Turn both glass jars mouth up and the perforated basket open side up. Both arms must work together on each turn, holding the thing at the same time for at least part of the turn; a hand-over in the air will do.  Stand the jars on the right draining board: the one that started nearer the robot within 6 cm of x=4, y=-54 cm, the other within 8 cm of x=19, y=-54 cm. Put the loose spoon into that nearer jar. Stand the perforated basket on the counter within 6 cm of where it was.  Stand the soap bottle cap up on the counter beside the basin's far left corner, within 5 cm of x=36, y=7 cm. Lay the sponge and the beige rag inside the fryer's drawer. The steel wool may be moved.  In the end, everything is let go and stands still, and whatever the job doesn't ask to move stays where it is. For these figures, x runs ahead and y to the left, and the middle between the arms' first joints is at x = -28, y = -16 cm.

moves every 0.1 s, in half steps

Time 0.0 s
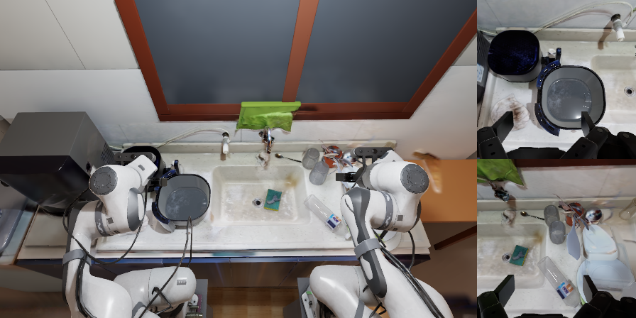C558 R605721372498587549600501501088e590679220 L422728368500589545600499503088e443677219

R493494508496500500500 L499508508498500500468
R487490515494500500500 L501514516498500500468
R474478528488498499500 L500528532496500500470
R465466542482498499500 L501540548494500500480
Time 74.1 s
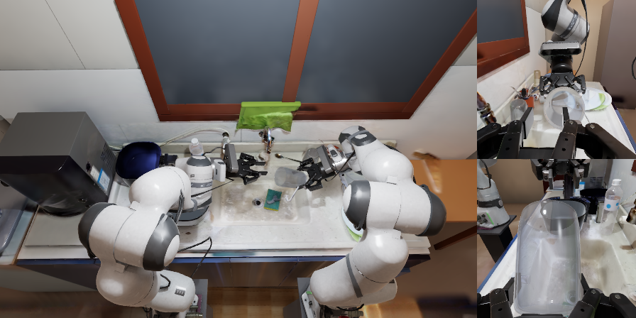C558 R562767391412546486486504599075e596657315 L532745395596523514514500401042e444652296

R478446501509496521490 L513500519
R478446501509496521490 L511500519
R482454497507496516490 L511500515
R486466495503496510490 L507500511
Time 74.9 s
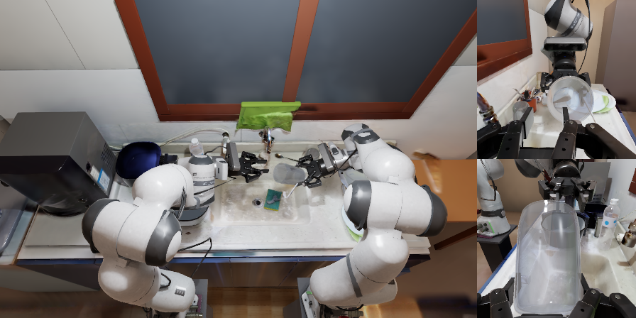C558 R559760392409539486484499599075e596657315 L533745397596522515516500401042e445652298

R500500494
R500502494
R500502494
R500502496
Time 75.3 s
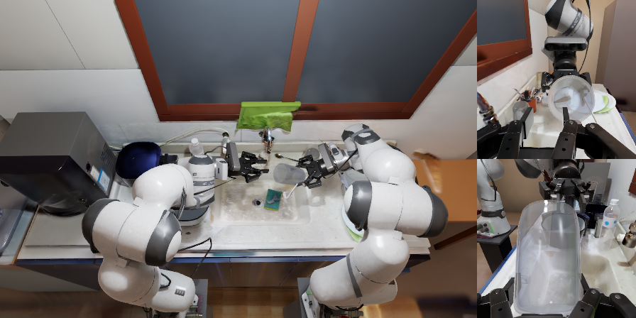C558 R559760391409538486484499599075e596657314 L533745397596522515516500401042e445652298

hold
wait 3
L508500501
L516502501
L536506504
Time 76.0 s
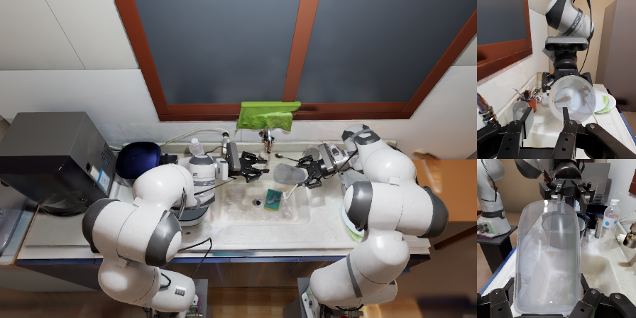C558 R559760391409538486484499599075e596657314 L534745397596522516516500401042e445652299

L551510509
L563516512
L565520514
L553520516
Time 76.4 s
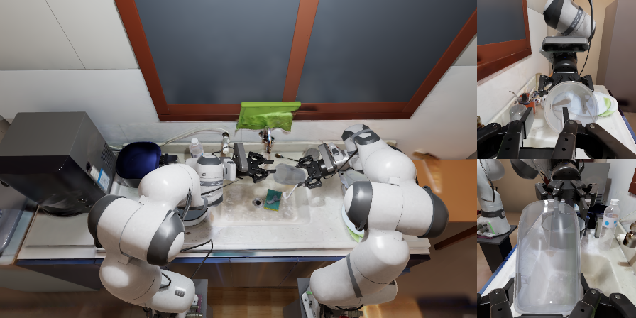C558 R559760391409538486485499599075e596657314 L541745397596522516516500401042e447653300

L545520517
L537518516
L533516516
L531514514
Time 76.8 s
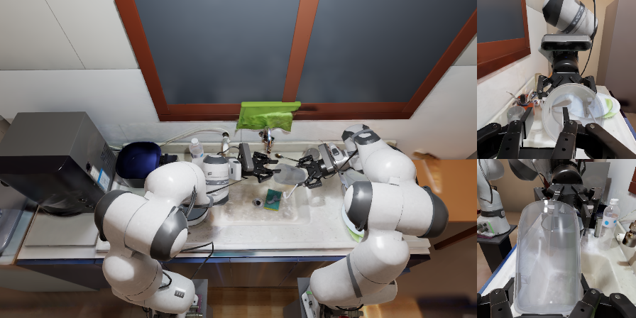C558 R559760391409539486485499599075e596657314 L546747398596522516516500401042e449654303

L525512512
L525512512
L525512510
L527512510
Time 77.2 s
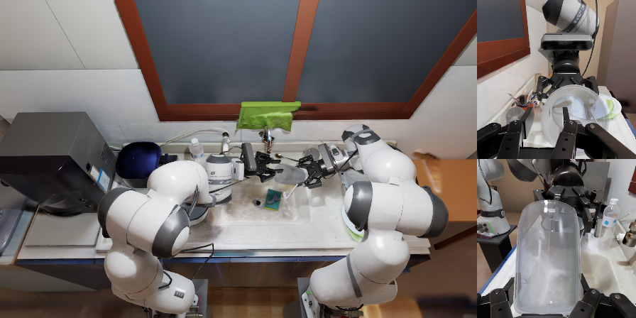C558 R559760391409539486485499599075e596657314 L548747399596522516516500401042e449655305

L521512509
L517510509
L511508509
L509508509
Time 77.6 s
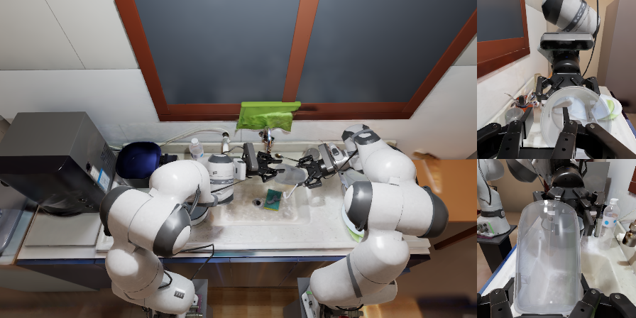C558 R559760391409539486485499599075e596657314 L550748399596522516516500401042e450655306

L510508507500500502460
L510508507500500502460
L510506505500502500461
L506506504498502500471
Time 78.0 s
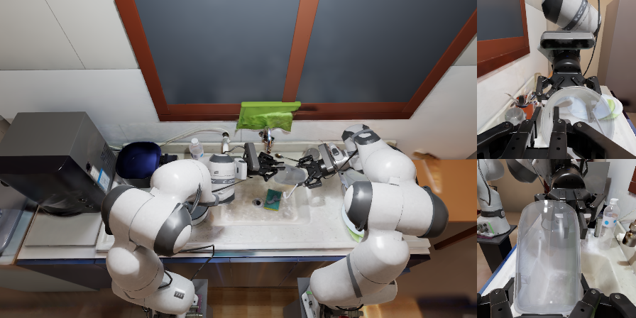C558 R559760391409539486485499599075e596657314 L551749400596522516516500401015e450655307

L502504502498500500481
L500502502500500500490
L498500500500500500491
L498500500500500500491
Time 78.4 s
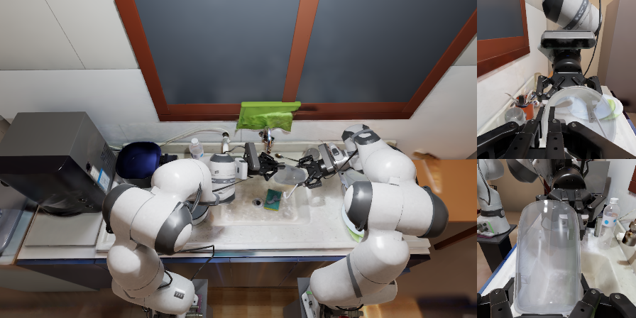C558 R559760391409539487485499599075e596656314 L551749400596522515516500401009e451656307

R498498500500498500514 L498500500500500500491
R498498500500498500514
R498498500500498500514
R500498500500500500507
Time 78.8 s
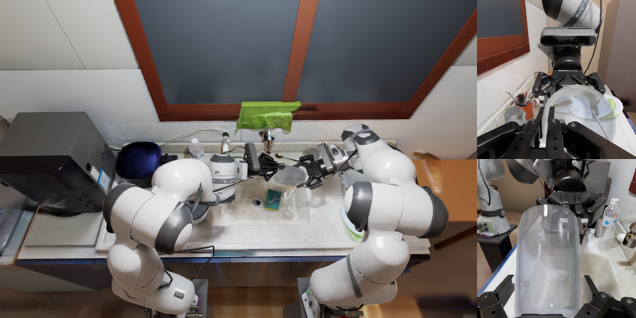C558 R559760391409539486484499599089e596656314 L551750400596523515516500401008e451656308

R514496501 L500492500
R526494504 L500488500
R548486505 L510494495500502506492
R566478508 L519502489499502514492
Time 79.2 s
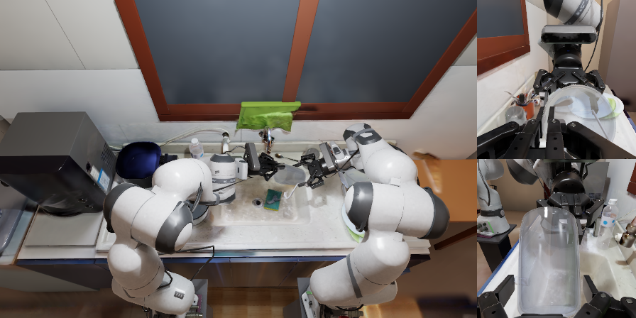C558 R561758392409540487485498599088e597656313 L552750401596524516516500401008e451656308

R577470511498498500500 L537514480496502530492
R581468513500498498500 L552522469491504542492
R577470519501496492500 L563524464491504549492
R573472523503494488500 L566522464491502551492
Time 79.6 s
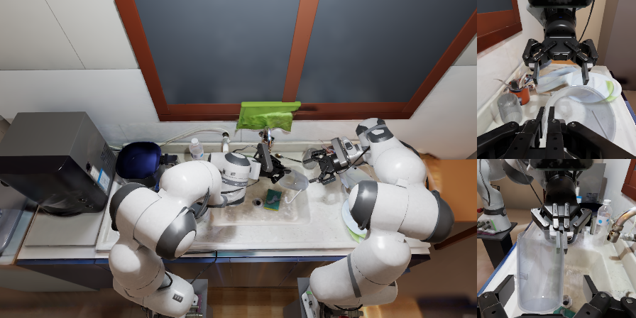C558 R572753394410542488486497599088e599656313 L559755397589544513514501401008e454656306

R566470528503492480500 L562524468493502552492
R562466534506490476500 L560528474493500552492
R560464538508490472500 L559534480491500547492
R559462540508490470500 L559542484491498544492
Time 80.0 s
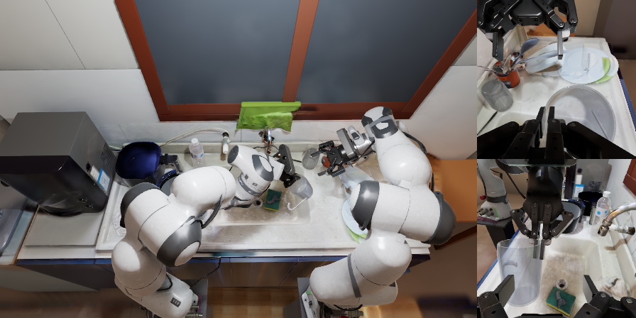C558 R580747400416553487481495598088e599656312 L568759391574566509511501401008e459657305

R557462540510490467500 L561548486493498540492
R555466542510490465500 L559552486494498536492
R549470543512490463500 L559554484494498530492
R545474545513490459500 L557554486494498526492
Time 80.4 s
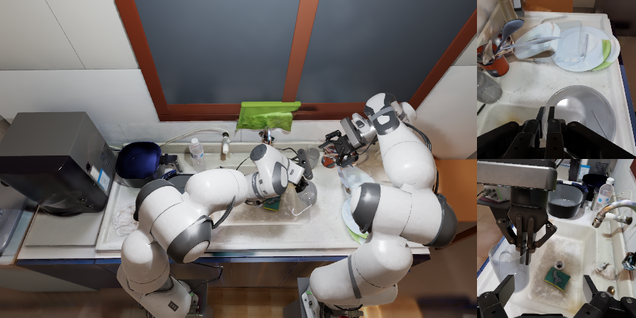C558 R588741405427567486476493597088e599655310 L577765386561579507510501401008e465660308

R537478541515490457500 L555554486497498522492
R532480538515490455500 L553554485497498520492
R524482534517490453500 L553556485499498518492
R518482529517488449500 L555556486499498518492
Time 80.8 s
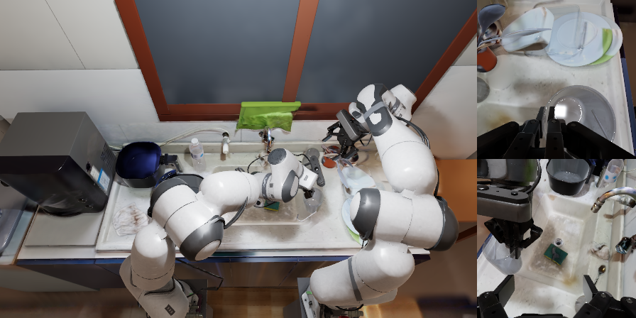C558 R593736409445583489469492595088e597654306 L584773382552585505510500400008e472664311

R514484525519488449500 L555556484499498516492
R513482523520488447500 L555556484499498516492
R511484521519488449500 L555556484497498518492
R511486517519488449500 L553556483497498518492
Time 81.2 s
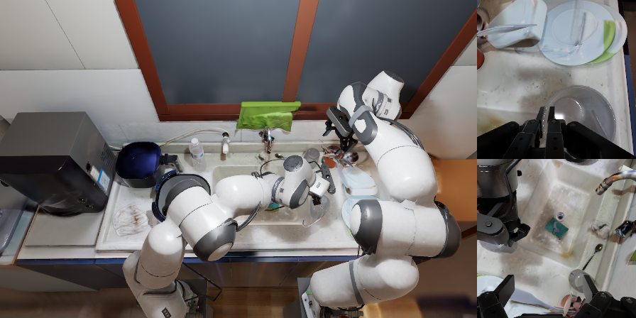C558 R594732413470595494461493592088e595652300 L593781378546589506510501401008e480669312

R511490515519488449500 L553554485497500518492
R511490515519488449500 L553554487495500518492
R509490515519488449500 L554554498495500516492
R509492515519488451500 L554550508497500512492
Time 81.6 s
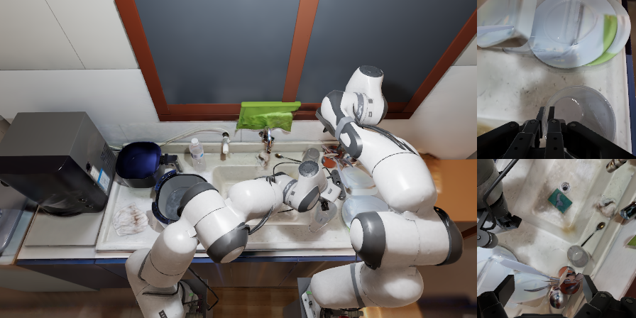C558 R596728415494600502455496589088e594651295 L600787375541591504510500400008e487674312

R505500508514490465500 L541538513497498508492
R505500508514490467500 L533536516497498508492
R509500509514490469500 L527532516498500506492
R509500511512490469500 L523530514498500506492
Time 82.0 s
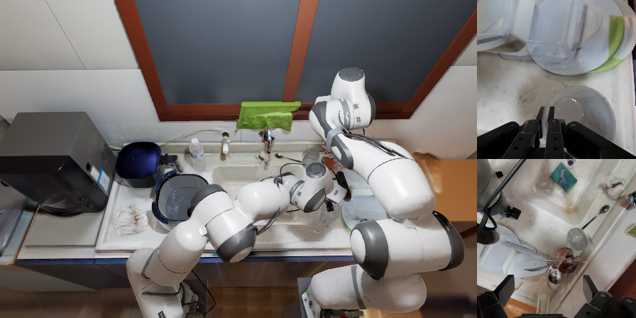C558 R597725417515598510450499587088e593650291 L607793376540592505510500401008e493681314

R504506506507492478500 L515530511498500506492
R502510504505496488500 L510528507498500506492
R504514504502498494500 L504528506498500506492
R506516504 L500526504498500506492
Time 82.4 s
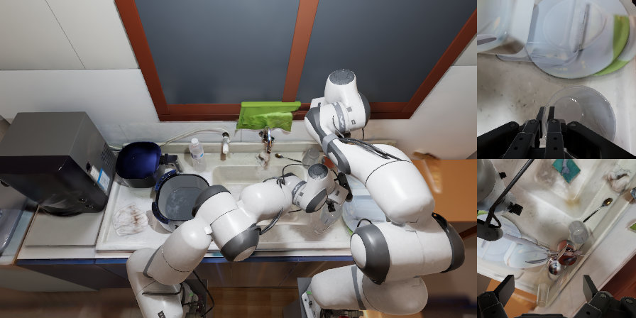C558 R597724417521597513449500586088e592650289 L609796377540592504510500401008e495684315

R504516504 L496524504498500506492
R502516504 L496524504
R502514502 L496518502
R502510502 L496514504
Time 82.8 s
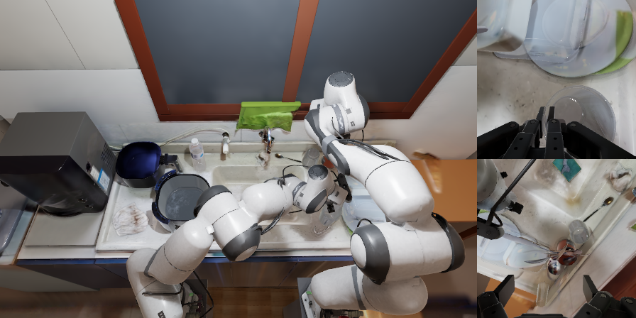C558 R597726417522597513448500585088e592650289 L609799377539592504510500401008e496686316

R502506502 L496508504500500504524
L494506502500500504524
L494506502500500504523
L492510501500500504514
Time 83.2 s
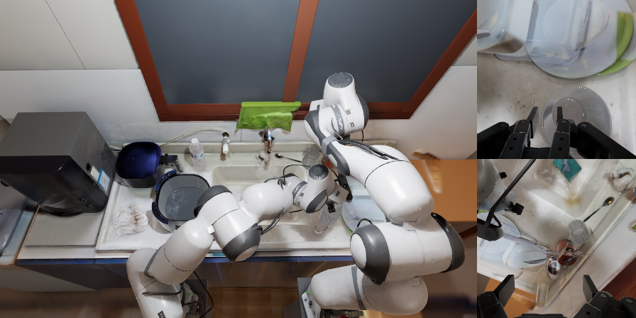C558 R597726417522597513448500585088e592650289 L610798378539592504510501401030e496686316

L492510499
L492510499
L492508499
L494504500
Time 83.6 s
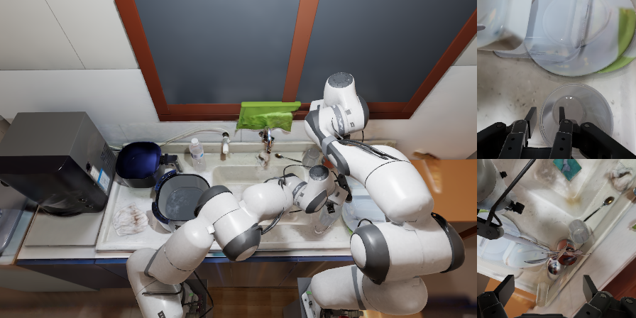C558 R597726417522597513448500585088e592650289 L609799377538592505510501401033e496686316

L496502500
hold
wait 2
L502498496
hold
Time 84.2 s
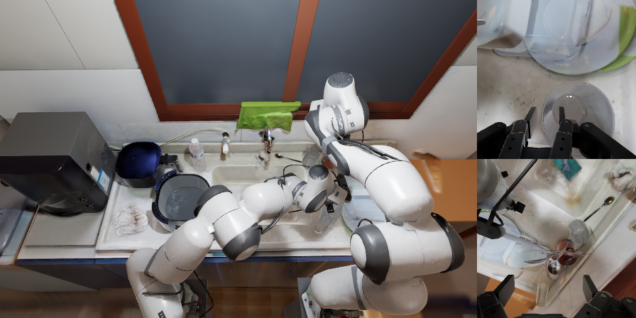C558 R597726417522597513448500585088e592650289 L609800378537593504510500401033e496686317

hold
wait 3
L500482500
L500464500
L494436502
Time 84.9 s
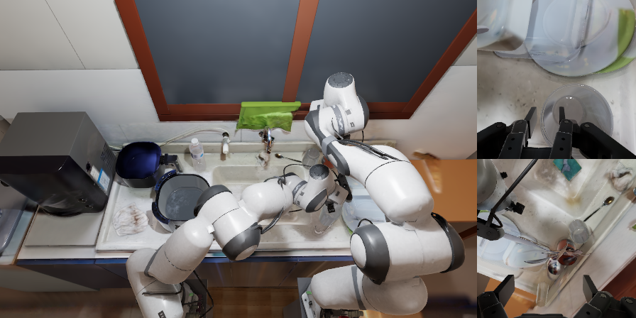C558 R597726417522597513448500585088e592650289 L609799378538592504510500401033e496686317

L486414501
L468410502500498496500
L452418503501498492500
L434434502501498488500
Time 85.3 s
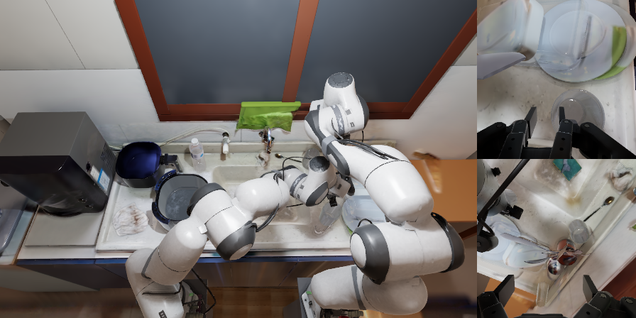C558 R597726417522597513448500585088e592650289 L608786380540591505511501401033e491680316

L422446497499500486500
L420450497501500484500
L420452497503500484500
L420450495505500482500
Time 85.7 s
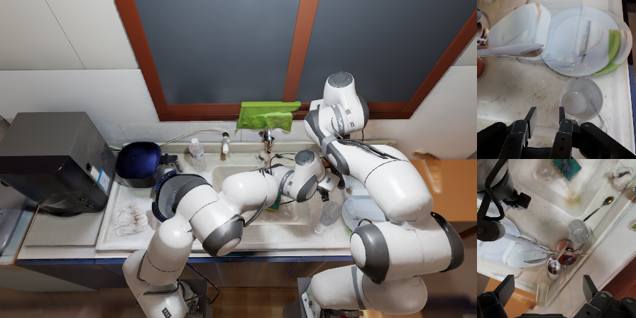C558 R597726418522597513448500585088e592650290 L599779382546589504511499401033e482673315

L422448495505500482500
L420448497505500482500
L418448499505498484500
L418448501505498484500
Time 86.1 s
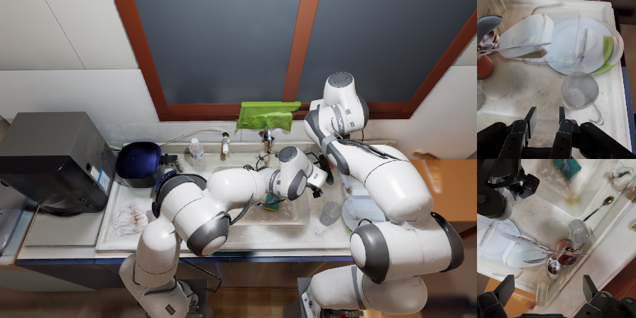C558 R597726418522597513448500585088e592650290 L591771384553584504511498401033e474666314

L418450501507498484500
L418452501507498484500
L416456502507496484500
L414458502507496486500
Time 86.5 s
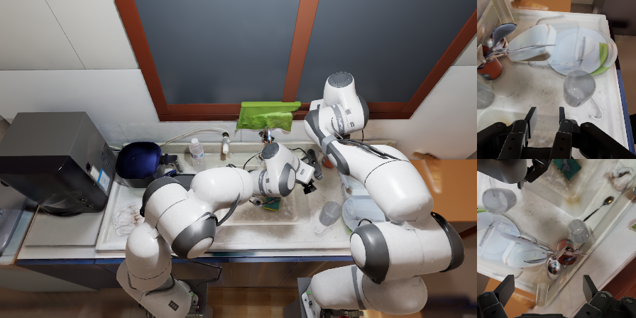C558 R597726418522597513448500585088e592650290 L583764385560580504511498401033e467661311

L412460504507496486500
L410464502507496486500
L410466498507498486500
R494508500502498498500 L408468496505498488500
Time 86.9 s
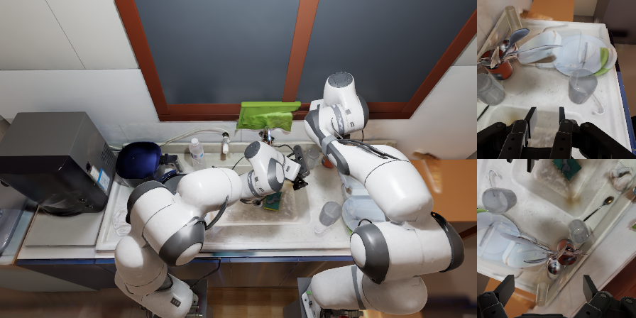C558 R597726418522597513448500585088e592650290 L573759387565575507512499401033e461657306

R490518501504496496500 L408468494505498488500
R480538505509494491500 L408468496505498486500
R474558506513494487500 L408468496503498486500
R468572504513494483500 L408468496503498486500
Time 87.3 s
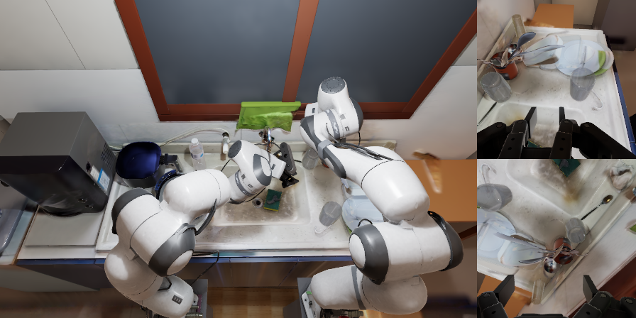C558 R595729419525595517446499584088e592650290 L563754388570571508511500401033e455654300

R466576500515492483500 L406466498503496486500
R464574500515492483500 L408466498505496486500
R466572500517492483500 L408466498505496484500
R466570500517492483500 L410466498505496484500
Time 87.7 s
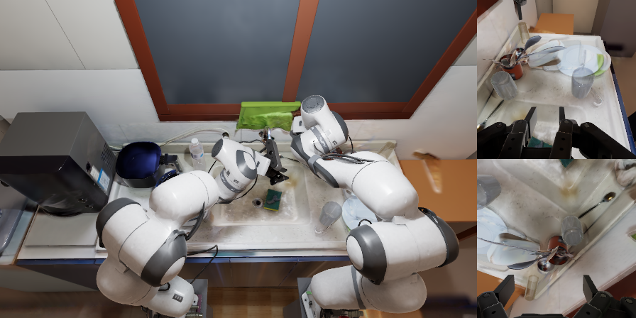C558 R590741421534591525442499582088e590650291 L551749390575565509511500401033e450652293

R464570500517492483500 L410466498503496484500
R464572500517492483500 L410466498503496484500
R462572499517492485500 L412466500503496484500
R462572501515492485500 L414466500505494482500
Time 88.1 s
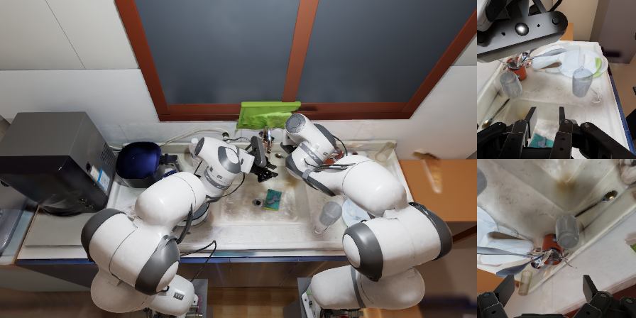C558 R586750422541585532439499579088e589651293 L541745391579561508511499401033e447651288

R464572502515492485500 L416464500505494482500
R466570504515492485500 L416464498505494482500
R466572504517492485500 L418464499505494482500
R470572504517490485500 L418464501505494482500
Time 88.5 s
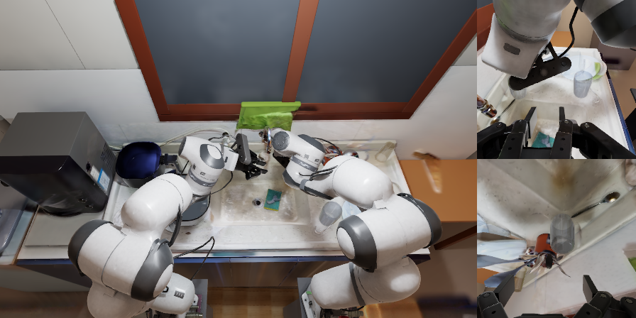C558 R581761423548578541436499577088e586652299 L529739392583555510512500401033e443650283

R474574504517490485500 L420464501505494482500
R480576505517490485500 L420464501503494480500
R484576505517490485500 L420464503503494480500
R490578505517490485500 L420466503505494482500
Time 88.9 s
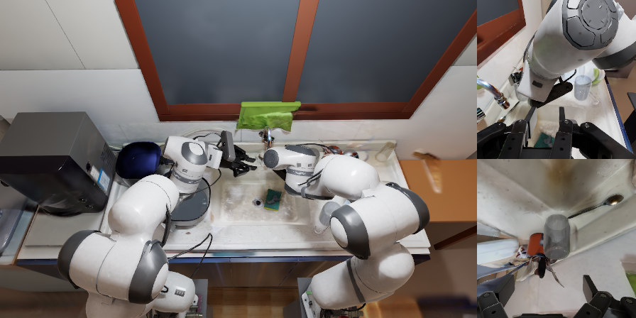C558 R579771425552570549432499574088e584654306 L520735393586549510512499401033e441650280

R496578506517490483500 L422466503505494482500
R502576504517492481500 L424466501505496482500
R506574504517492481500 L422468501505496484500
R506572506517492479500 L420470503505496484500
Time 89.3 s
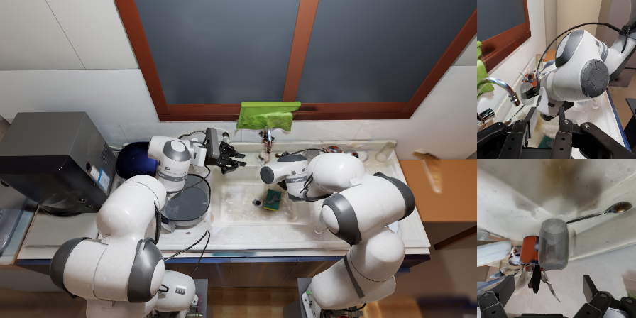C558 R579783426555562557429499570088e582658315 L510730395590542511513499401033e438650278

R505570508519492479500 L420470503505496484500
R509566515517494481500 L422470501505496484500
R513562523515494485500 L422470503505496486500
R522556536511496489500 L424470503505496486500
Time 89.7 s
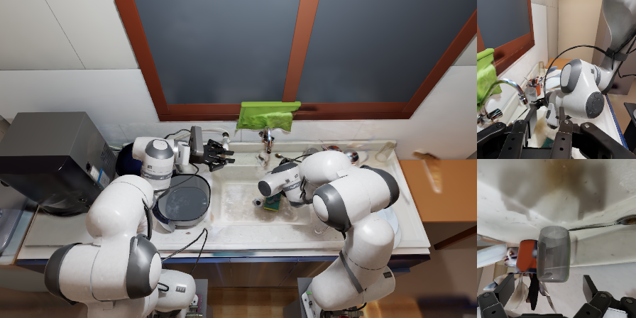C558 R581795427558552563426501567088e578664326 L497725396593535512514498401033e436650278

R529550544509496493500 L423468507505496486500
R524532536506498496500 L427468509505496486500
R514516525506498496500 L435470510507496486500
R505504514 L445476512507498488500
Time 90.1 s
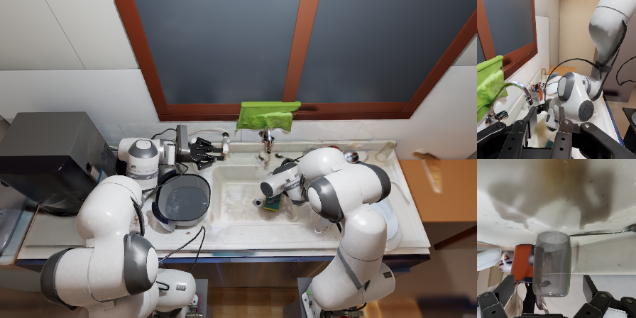C558 R585801431558550564426502567088e577668332 L489721396595529513515498401033e435650277

R499496508 L463486512505498492500
R500492504 L469490512504498494500
R502492502 L471494514504498496500
R502492500 L471494514504498496500
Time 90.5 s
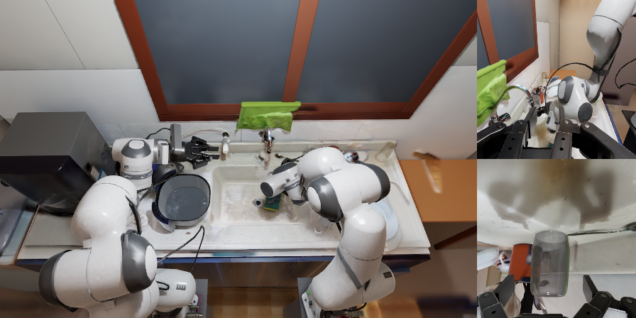C558 R584801432558549565425501566088e577669332 L485718396596526514515499401033e434650277

R502494498 L469494516502498494500
R500496496 L469496516502498494500
R500498496 L469496516502498494500
R500500494 L471498516504498496500
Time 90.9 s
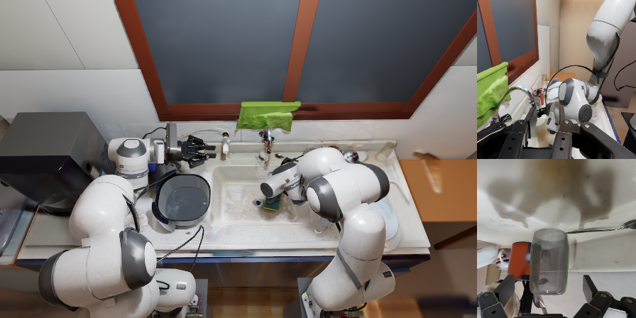C558 R584800433558548566425501566088e577669332 L481716396596523514515498401033e434650278

R500500494 L477500515
R502500496 L483502515
L487502513
L487502511
L487504511
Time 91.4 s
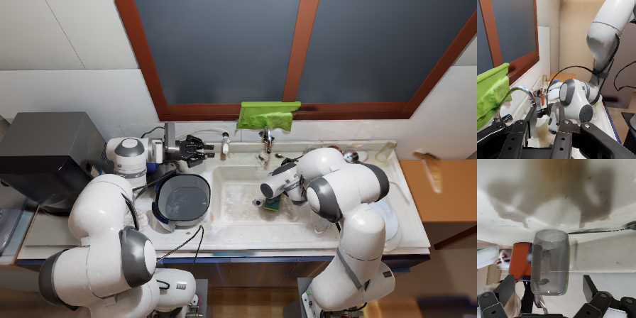C558 R585801432558548565425501566088e577669332 L480716396596523514514499401033e434650278

L487504511
L489504511
L495502508
L500500506
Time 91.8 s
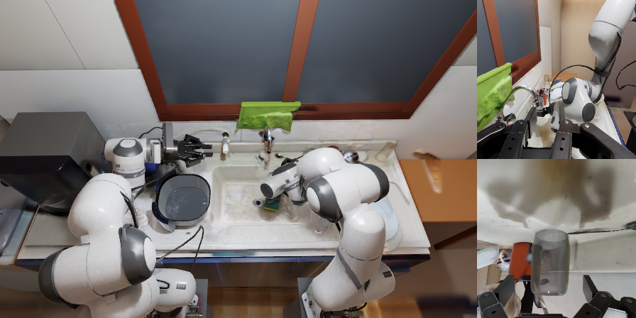C558 R585801432558548565425501566088e577669332 L478717397596523515515500401033e433650280

L504498502
L504496502
L504496500
L504498500
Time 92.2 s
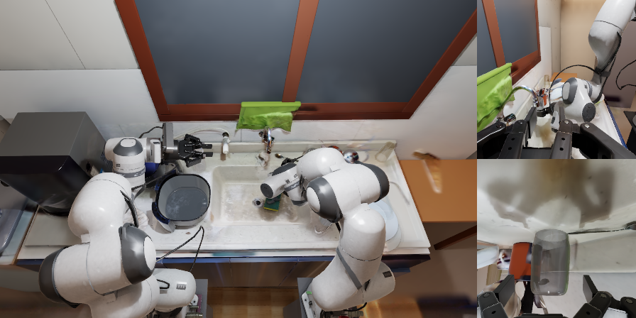C558 R585801432558548565425501566088e577669332 L479717398596523515515500401033e433650280

hold
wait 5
R506504504
R511508509
R525514522
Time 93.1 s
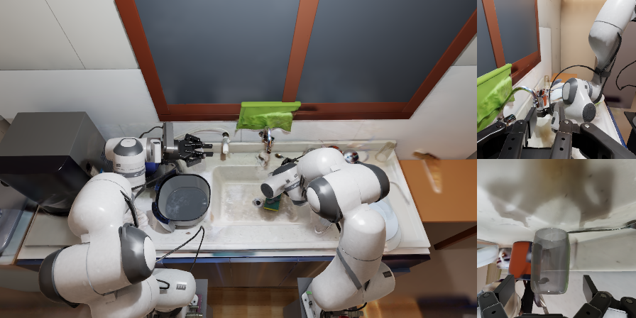C558 R585800433558548566425501566088e577668332 L479716398596522515515500401033e433650280

R538522535
R545524547
R544526557
R542528563496502506500
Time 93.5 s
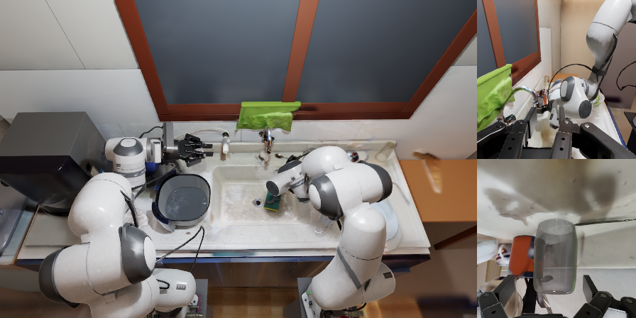C558 R592799436559546566425501566088e579669333 L479716398596522515515500401033e433650280

R536528563496500506500
R525528554496500504500
R519528547
R513528543494498502500
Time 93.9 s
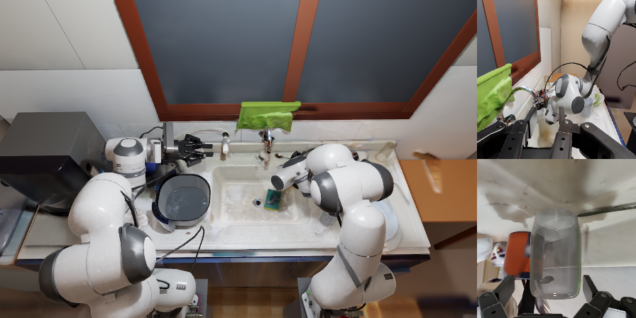C558 R598800442560546566426499568088e581671336 L479716398596522515515500401033e433650280

R511526541494496502500
R512526537494496502500
R510524533494496502500
R510524531494498502500
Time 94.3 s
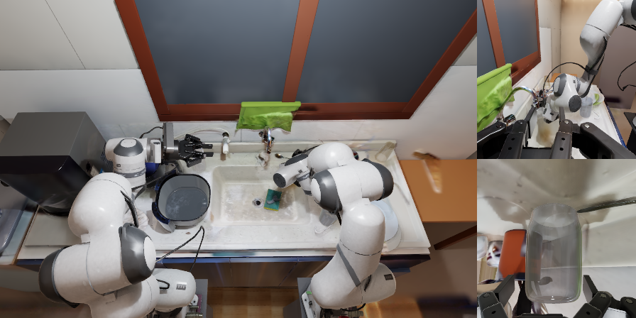C558 R600800445559547566426499567088e582672337 L479716398596522515515500401033e433650280

R508524531494498502500
R508524531494498502500
R506526528494496500500
R504526524494496500500
